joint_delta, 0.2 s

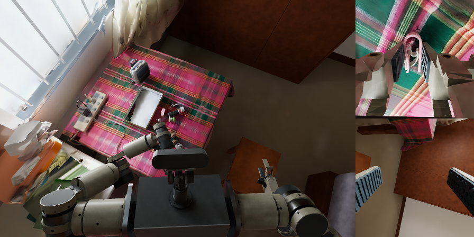R joints 66 -47 48 118 -99 -58 -153, 212 -448 96, 92 0 -39, 39 1 92, 76. L joints -151 -121 153 -70 -16 111 15, 359 86 16, 0 3 -100, -100 -5 0, 20. Camera 44 17 1248, 36 -2 -93, -4 -100 1

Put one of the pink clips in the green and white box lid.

L491495494490495518497480
